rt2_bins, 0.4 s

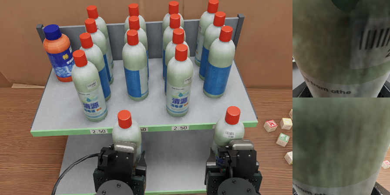R 288 -137 274, 97 -2 -23, -1 -100 4, 58. L 277 82 282, 96 -13 -24, -14 -99 -2, 57. Camera -9 8 793, 67 6 -74, 4 -100 -5

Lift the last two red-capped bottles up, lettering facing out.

0 164 114 183 127 120 154 210 161 106 175 134 131 158 211
